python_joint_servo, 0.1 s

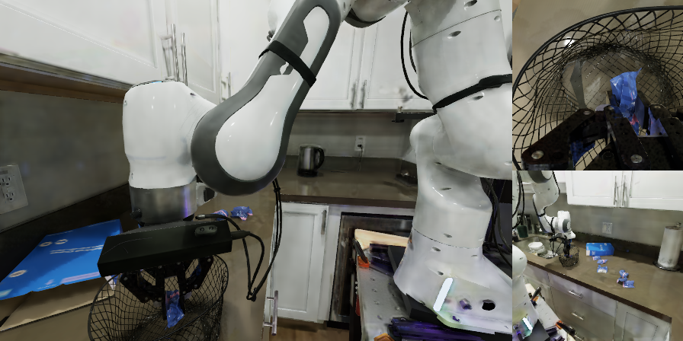R joints 11 18 22 -130 -10 147 88, 445 304 67, -1 2 -100, 72 69 1, 22. Camera 216 512 365, 37 -90 -23, -92 -38 1
arm.servo_j([0.193, 0.312, 0.389, -2.274, -0.173, 2.572, 1.537])
arm.gripper.move(0.022)

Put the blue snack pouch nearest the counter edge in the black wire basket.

arm.servo_j([0.234, 0.367, 0.346, -2.246, -0.238, 2.590, 1.601])
arm.gripper.move(0.000)
